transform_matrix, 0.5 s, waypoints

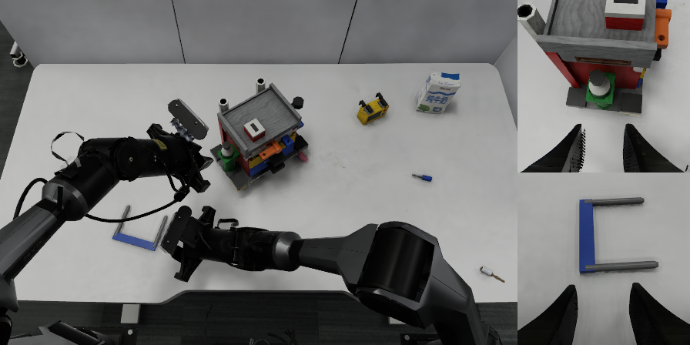R 207 191 54, 23 73 -64, 95 -30 0, 36. L 328 128 183, 43 -41 -80, -75 -66 -7, 26. Camera -14 16 840, 43 1 -90, 2 -100 0
right matrix: 0.190 0.954 0.231 0.207 0.610 -0.299 0.734 0.191 0.770 0.001 -0.639 0.054; gripper: 0.036
left matrix: 0.504 -0.747 0.434 0.328 -0.631 -0.661 -0.405 0.128 0.590 -0.070 -0.805 0.183; gripper: 0.026

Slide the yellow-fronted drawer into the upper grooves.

right matrix: 0.162 0.965 0.207 0.206 0.588 -0.263 0.765 0.245 0.792 -0.002 -0.610 0.027; gripper: 0.035
left matrix: 0.504 -0.747 0.434 0.328 -0.631 -0.662 -0.405 0.128 0.589 -0.070 -0.805 0.184
